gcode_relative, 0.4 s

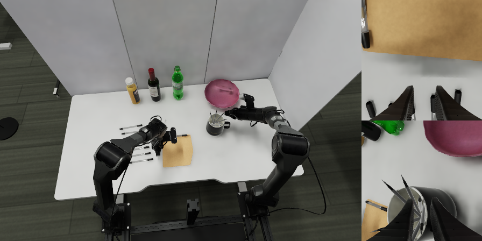R 410 -249 131, 48 61 -63, 16 -77 -62, 16. L 297 117 54, 4 13 -99, -100 -3 -5, 21. Camera -133 16 1063, 49 -2 -87, -8 -100 -2

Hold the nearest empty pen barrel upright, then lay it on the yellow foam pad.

T1 G91 G1 X-0.9 Y-0.1 Z-0.8 A0.0 B0.3 C-0.1 S16.9
T2 G91 G1 X-37.9 Y49.0 Z-19.8 A-0.4 B2.7 C2.0 S21.6
